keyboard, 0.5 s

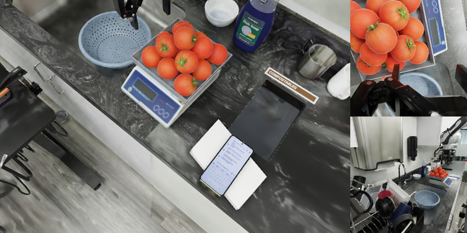R -28 417 425, 6 100 -5, -83 2 -56, 78. Camera 672, 5 91 41, 100 -6 0

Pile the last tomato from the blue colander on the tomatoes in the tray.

> x1
